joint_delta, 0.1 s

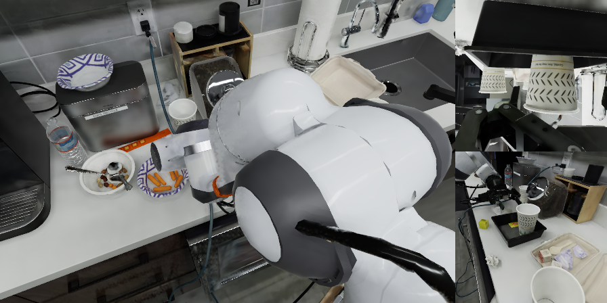R joints -23 24 11 -119 -83 107 140, 511 -344 91, -14 -91 -38, 99 -14 -2, 88. Camera 165 112 759, 43 -41 -80, -68 -73 0

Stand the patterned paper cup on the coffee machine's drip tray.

R504510497516494487505500
